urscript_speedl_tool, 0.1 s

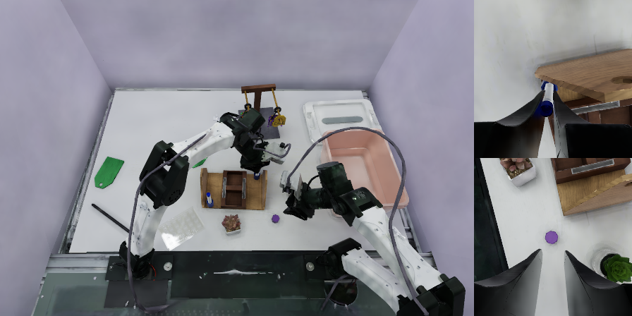R 154 826 328, -74 64 20, 27 0 96, 28. L 74 881 488, 56 81 -14, -24 -1 -97, 11. Camera 948, 0 86 52, 100 0 0

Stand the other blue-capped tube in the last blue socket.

speedl(in_tool([0.000, 0.000, 0.000, 0.00, 0.00, 0.00]), a=5) # right
rq_move(178) # right
speedl(in_tool([0.007, 0.008, 0.009, 0.00, 0.00, 0.00]), a=5) # left
rq_move(255) # left
